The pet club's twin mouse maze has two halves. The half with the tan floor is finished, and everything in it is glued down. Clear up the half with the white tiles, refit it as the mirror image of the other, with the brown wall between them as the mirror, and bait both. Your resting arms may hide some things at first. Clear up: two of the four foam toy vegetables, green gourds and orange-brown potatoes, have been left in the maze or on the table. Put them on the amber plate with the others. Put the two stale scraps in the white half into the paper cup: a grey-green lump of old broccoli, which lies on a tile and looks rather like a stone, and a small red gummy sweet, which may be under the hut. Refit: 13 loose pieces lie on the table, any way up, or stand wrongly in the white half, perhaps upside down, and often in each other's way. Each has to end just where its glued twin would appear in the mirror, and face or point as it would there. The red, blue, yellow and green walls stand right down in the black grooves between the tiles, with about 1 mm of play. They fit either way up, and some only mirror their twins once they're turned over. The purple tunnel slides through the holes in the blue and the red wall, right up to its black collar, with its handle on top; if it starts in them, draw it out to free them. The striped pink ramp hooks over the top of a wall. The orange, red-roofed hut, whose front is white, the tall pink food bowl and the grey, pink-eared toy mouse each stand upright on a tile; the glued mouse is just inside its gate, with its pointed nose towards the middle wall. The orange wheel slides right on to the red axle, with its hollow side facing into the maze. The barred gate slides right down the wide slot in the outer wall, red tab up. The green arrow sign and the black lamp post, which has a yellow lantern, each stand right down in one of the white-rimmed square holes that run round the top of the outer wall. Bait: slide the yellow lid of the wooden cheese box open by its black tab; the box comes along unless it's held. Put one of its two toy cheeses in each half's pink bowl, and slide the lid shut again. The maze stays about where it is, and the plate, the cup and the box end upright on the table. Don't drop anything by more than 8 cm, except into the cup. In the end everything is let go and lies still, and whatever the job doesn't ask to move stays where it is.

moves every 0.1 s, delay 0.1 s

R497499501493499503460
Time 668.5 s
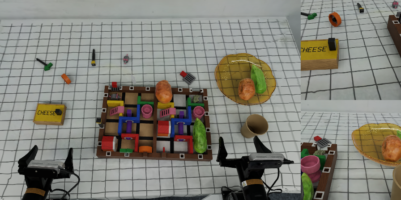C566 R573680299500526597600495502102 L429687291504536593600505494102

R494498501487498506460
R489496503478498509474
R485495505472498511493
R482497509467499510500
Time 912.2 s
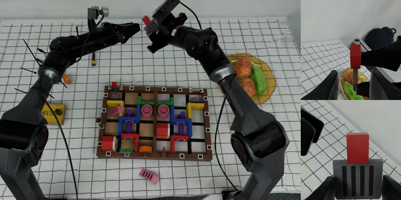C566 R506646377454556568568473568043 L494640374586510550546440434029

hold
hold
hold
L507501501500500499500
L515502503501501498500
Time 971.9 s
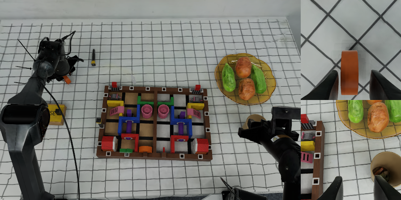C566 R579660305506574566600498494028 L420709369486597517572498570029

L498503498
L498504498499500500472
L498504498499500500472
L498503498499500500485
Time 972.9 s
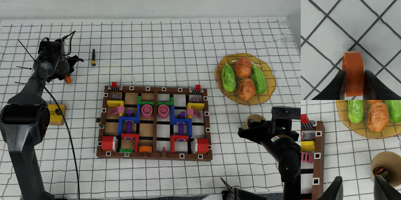C566 R579660305506574566600498494028 L419709369486597518572498570016

L498502498
L499502498
L499502498
L499502498
L499488499500500500490
L499474499502500500490
L502450500506502500490
L507427502511504500490
L533424501512517500490
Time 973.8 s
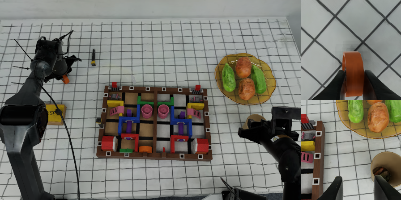C566 R579660305506574566600498494028 L418702368485597518572498569016

L557434497510527500490
L576453490506537501490
L586467483502540501490
L586475477501541501490
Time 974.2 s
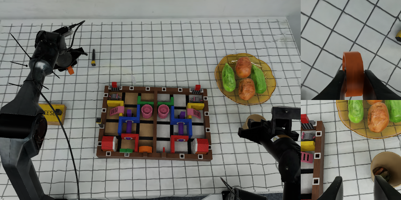C566 R579660305506574566600498494028 L435687366492595529591495542016

L583477473501541501490
L580477469502541501490
L578477466502541500490
L576477462502541500490
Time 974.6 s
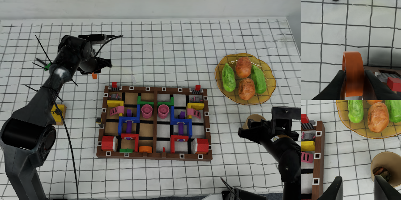C566 R579660305506574567600498494028 L462684357504596528600498493016

L574478458503541500490
L571478453503541500490
L568478450504542499490
L565477448504542499490
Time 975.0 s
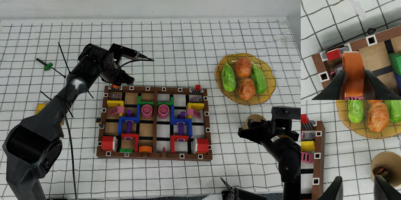C566 R579660305506574567600498494028 L483681344514596524586500450016

L562477445504541498490
L558477442505541498490
L555478438504541498490
L551479436505541497490
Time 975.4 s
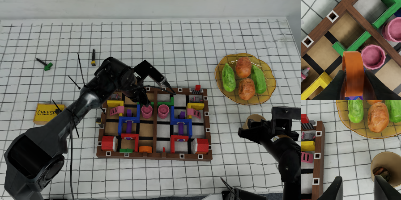C566 R579660305506574567600498494028 L500678327523596518556502417016

L548480434505541497490
L543485432504542497490
L541489431504542497490
L531512445500533500490
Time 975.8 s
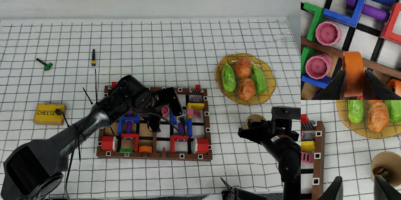C566 R579660305506574567600498494028 L512678308528596508514504401016

L523534460497524503490
L514539477495513504490
L509539487495507505490
L508520492497503502490
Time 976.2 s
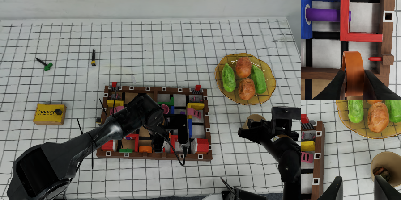C566 R579660305506574567600498494028 L514692301521598498499498400016

L509504494
L509494495501501497490
L509492495501501496490
L509491495501501496490
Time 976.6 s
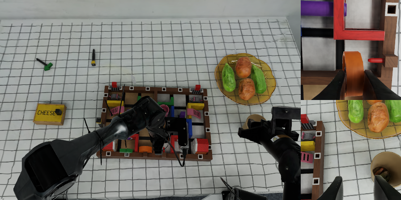C566 R579660305506574567600498494028 L514694301520598498499498400016

L509491495501502496490
L508491495500501497490
L506491497
L504492499
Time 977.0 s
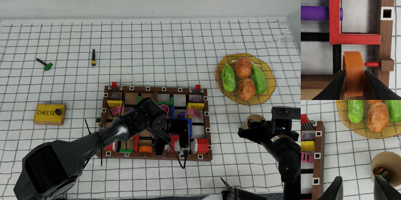C566 R579660305506574567600498494028 L516694300522598498498498400016

L502495500
L500498500
hold
hold
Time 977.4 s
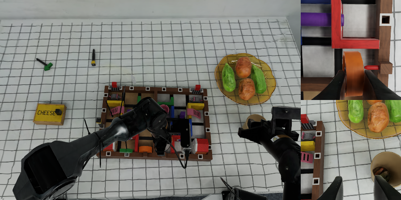C566 R579660305506574567600498494028 L516692300523597498498498400016

hold
L499500500
L498501500500500500490
L498507500
L498514501
L498520501
L500522502
L500521500
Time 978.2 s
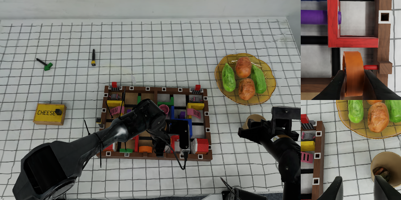C566 R579660305506574567600498494028 L516696299524597498498499400016

L500520497
L500516498
L500512498
L500509499
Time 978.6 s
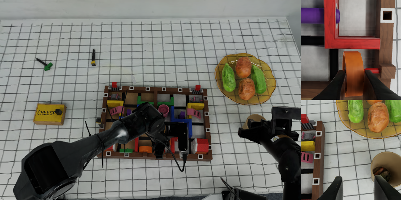C566 R579660305506574567600498494028 L516698299524597498498499400016

L500508500
L500508500
L500508500
L500507500
L500505499
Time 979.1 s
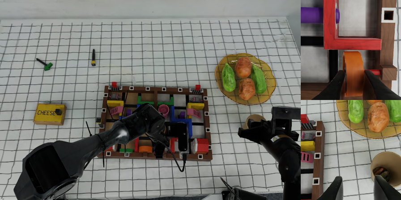C566 R579660305506574567600498494028 L516700299523597498498499400016

L500502500
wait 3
L499500500
L499500499
L499500496
L499500494
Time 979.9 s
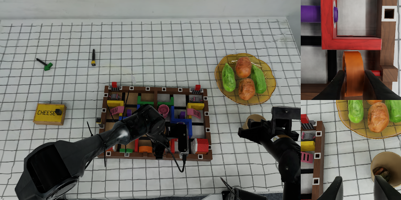C566 R579660305506574567600498494028 L515701298523597498498498400016

L500499493
L500497493
L499496491
L499496491
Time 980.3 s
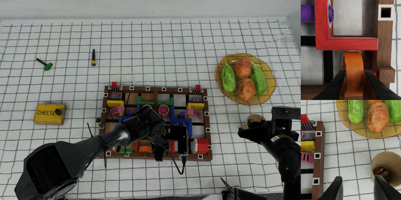C566 R579660305506574567600498494028 L515701297523597498498499400016

L499497489
L499498489
L500498490
L500498491
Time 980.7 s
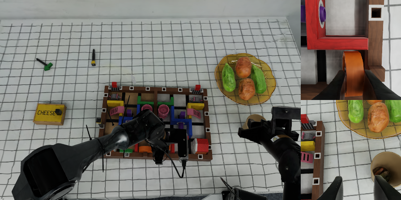C566 R579660305506574567600498494028 L515701294523597498497498400016

L499498491
L500498492
L500498494
L500498494
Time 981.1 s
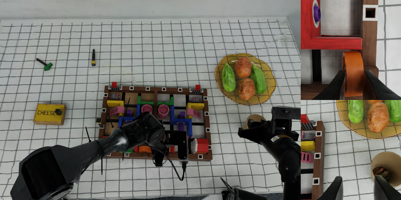C566 R579660305506574567600498494028 L515701293523597498498498400016

L500498494
L500498494
L500498494
L500498495
L500500500
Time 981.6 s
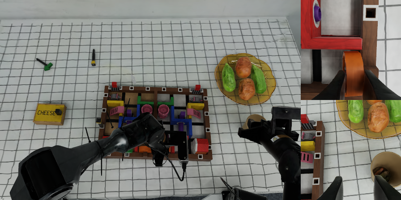C566 R579660305506574567600498494028 L515701293523597499499499400016

hold
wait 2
L500500500500500500514
L500499500500500500513
L501499500500500500511
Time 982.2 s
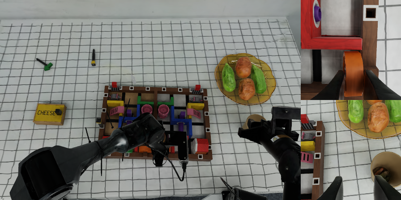C566 R579660305506574567600498494028 L516701293523597499498499400028

L499500502
L499500504
L499499504
L499500503
L500500502
L500500502
L499499502
L499500502
hold
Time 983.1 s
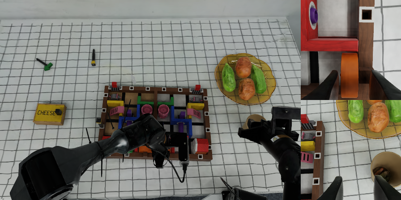C566 R579660305506574567600498494028 L516701293523597499498499400028

hold
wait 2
L499486500
L498473500
L495460514501494500500
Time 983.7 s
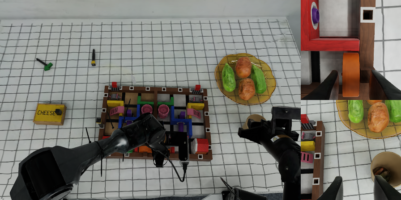C566 R579660305506574567600498494028 L516698293523597498498498400028

L493453528503487500500
L486466551504476501494
L481482566505469502494
L475496574506465503500
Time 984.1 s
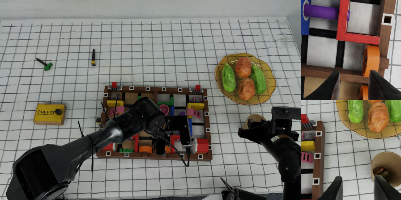C566 R579660305506574567600498494028 L512686309523597508523503403023

L472504576506464503500
L467506573506465503500
L463505572506465502500
L459505570506465501500
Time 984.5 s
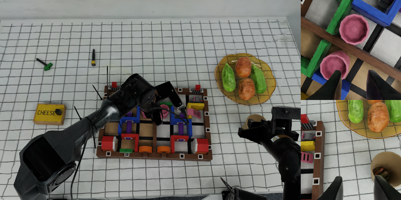C566 R579660305505574567600498494028 L501687332514597521559509419023

L456504569507465501500
L452504565507465500500
L450503563508466500500
L446503560508466500500
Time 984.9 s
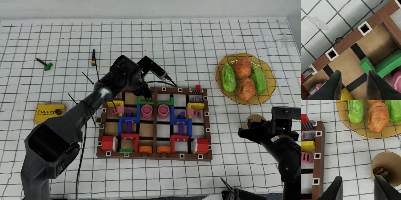C566 R579660305505574567600498494028 L487688350504595530582514444023

L444502559509467500500
L440502555510467499500
L437502552510467499500
L435501549511468499500
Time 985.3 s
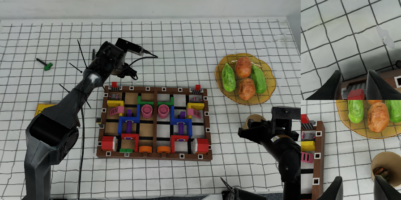C566 R579660305505574567600498494028 L465690369490592538597517484023

L434500547511468499500
L431499543512469499500
L429499539512469499500
L426499534513469500500
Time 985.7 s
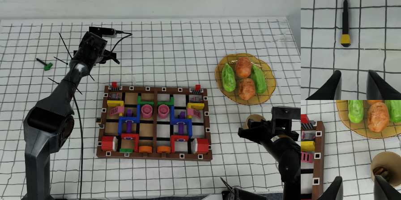C566 R579660305505574567600498494028 L446690380478588542597517517023

L425498532513470500500
L424498527514470500500
L423498524514471500500
L422498519515471501500
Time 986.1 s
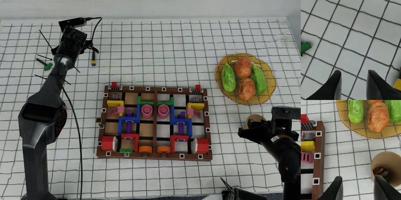C566 R579660305505574567600498494028 L418691389461582542583512554023

L422499517515472501500
L422504513515472501500
L422509510515473502500
L441530506512480502500
